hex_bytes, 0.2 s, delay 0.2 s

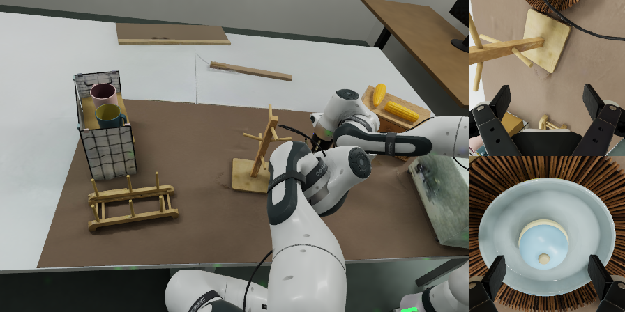R 461 874 795, 1 100 0, 53 -1 85, 87. L 288 734 604, -19 83 52, 27 55 -79, 88. Camera 966, 14 74 66, 98 -18 0

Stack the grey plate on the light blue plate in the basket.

7CF807710800800800013800800800800800800000
